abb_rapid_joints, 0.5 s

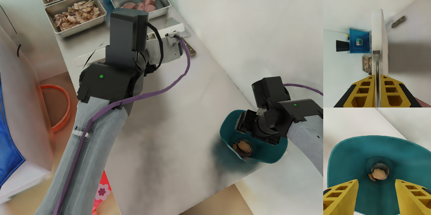R joints 2 87 67 -55 8 31, 315 -241 120, 24 -13 -96, -49 -87 0, 56. L joints -20 101 108 -38 -8 69, 486 75 345, 84 -16 -51, -53 -19 -82, 4. Camera 90 68 750, 47 -5 -88, -11 -99 0
T_ROB_R: MoveAbsJ [2.4,87.3,66.6,-55.4,8.1,30.7], vmax, fine, tool0;
T_ROB_R: g_MoveTo 56.4;
T_ROB_L: MoveAbsJ [-20.2,100.8,108.1,-38.1,-8.1,68.6], vmax, fine, tool0;
T_ROB_L: g_MoveTo 4.2;

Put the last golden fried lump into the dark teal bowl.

T_ROB_R: MoveAbsJ [6.1,82.5,76.1,-71.4,9.2,34.9], vmax, fine, tool0;
T_ROB_R: g_MoveTo 57.0;
T_ROB_L: MoveAbsJ [-24.6,94.0,92.1,-37.0,-7.0,59.8], vmax, fine, tool0;
T_ROB_L: g_MoveTo 0.0;
